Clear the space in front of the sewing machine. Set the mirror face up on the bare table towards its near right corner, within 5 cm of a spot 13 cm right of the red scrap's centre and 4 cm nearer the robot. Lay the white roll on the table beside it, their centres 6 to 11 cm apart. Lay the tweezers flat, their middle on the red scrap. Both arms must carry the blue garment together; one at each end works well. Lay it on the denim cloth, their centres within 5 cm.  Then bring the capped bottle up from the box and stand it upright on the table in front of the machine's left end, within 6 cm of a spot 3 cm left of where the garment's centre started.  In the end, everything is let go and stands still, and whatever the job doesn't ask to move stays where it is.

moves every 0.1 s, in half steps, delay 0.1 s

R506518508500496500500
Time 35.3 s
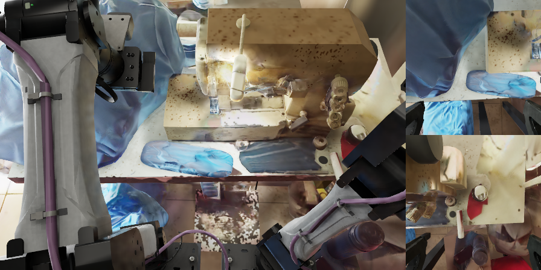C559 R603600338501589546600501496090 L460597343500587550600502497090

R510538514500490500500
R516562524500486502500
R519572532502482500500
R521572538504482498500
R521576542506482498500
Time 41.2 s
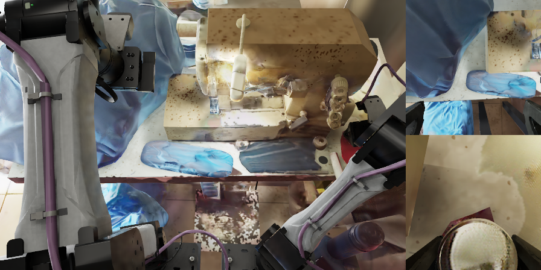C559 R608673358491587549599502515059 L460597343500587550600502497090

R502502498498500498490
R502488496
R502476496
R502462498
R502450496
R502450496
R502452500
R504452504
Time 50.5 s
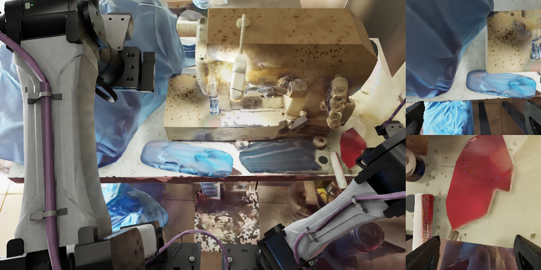C559 R603666331486589543599512507060 L460597343500587550600502497090

R466470513512526482487
R488468518512520482493
R498468520514518482493
R502470520514518484493
R496472516512516484500
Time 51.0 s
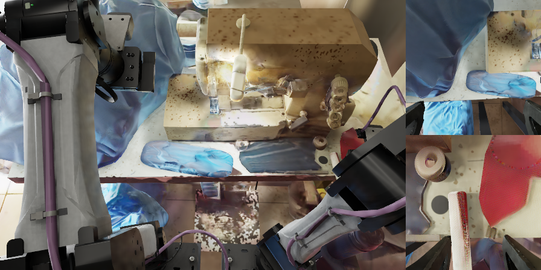C559 R593667329493589544599510495042 L460597343500587550600502497090

R500470518512512486500
R508468520512510484500
R512468522512508484500
R510470522512508486500
R508470520512506486500
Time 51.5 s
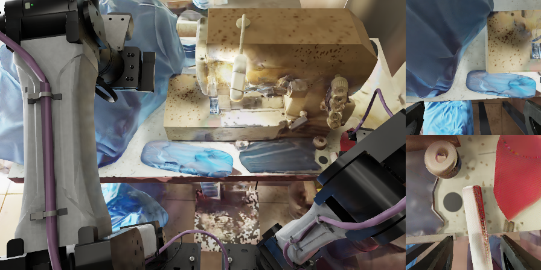C559 R588667328496590544599509489042 L460597343500587550600502497090

R508470520514506486500
R508470520512506486500
R514468522512504486500
R520466524512502486500
R524466522512502486500
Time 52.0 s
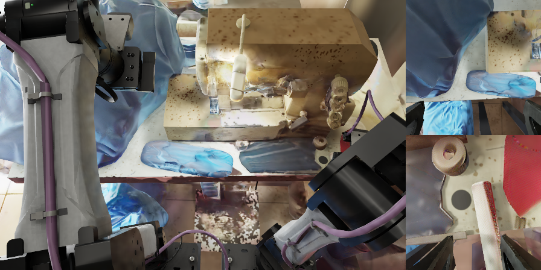C559 R585668328498590544599509486042 L460597343500587550600502497090

R524468522512502486500
R522468522512500486500
R522468522512500486500
R520472518512500488500
R514480514508500492500
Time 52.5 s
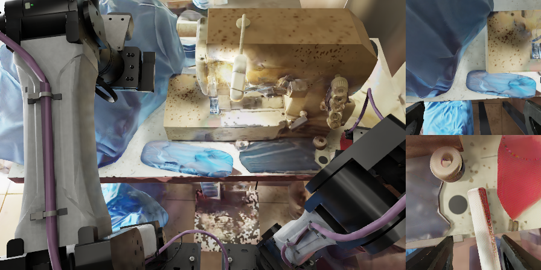C559 R587665330502588547599505486042 L460597343500587550600502497090

R508490510504500496500
R502496506
R502496504
R502496502
R502496502
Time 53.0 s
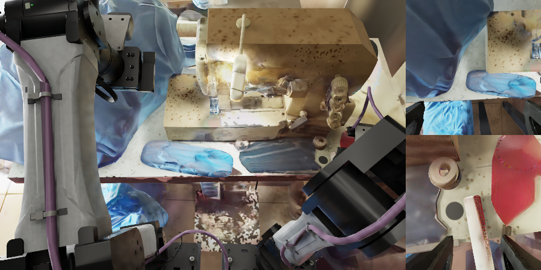C559 R588664330504587549599504486042 L460597343500587550600502497090

hold
hold
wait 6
R498516504
R500530506
R500548512
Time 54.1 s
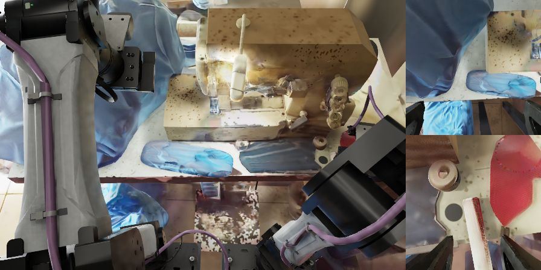C559 R589664331505587550599503486042 L460597343500587550600502497090

R498564514
R494566510
R496558506
R498544504
R498538502
